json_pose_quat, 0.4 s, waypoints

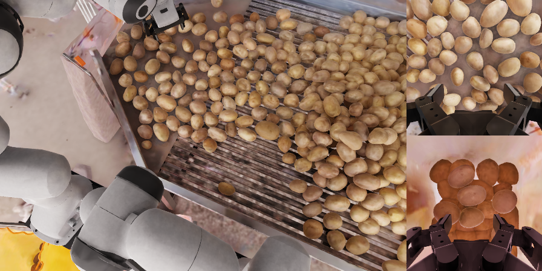R -40 27 -264, -6 -24 -97, -95 -27 12, 62. L 608 239 183, 16 -2 -99, -73 67 -13, 85. Camera 34 -153 995, 32 15 -93, 42 -91 0
{"right": {"position": [-0.040, 0.027, -0.264], "rotation": [0.114, 0.796, -0.592, 0.048], "gripper": 0.062}, "left": {"position": [0.608, 0.239, 0.183], "rotation": [0.069, -0.404, 0.911, -0.041], "gripper": 0.085}}

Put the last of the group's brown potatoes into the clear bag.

{"right": {"position": [-0.035, 0.030, -0.186], "rotation": [0.113, 0.798, -0.590, 0.049], "gripper": 0.052}, "left": {"rotation": [0.068, -0.403, 0.912, -0.041]}}
